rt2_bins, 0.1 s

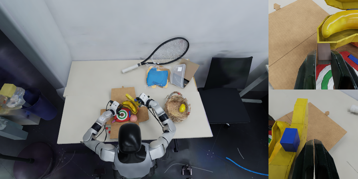R 403 -50 137, 57 73 -37, 80 -59 5, 0. L 375 77 80, 66 -57 -48, -66 -75 0, 16. Camera -118 -13 1174, 50 -2 -86, -5 -100 -1

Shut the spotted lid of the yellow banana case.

0 122 135 127 127 128 128 255 127 129 127 128 129 128 255
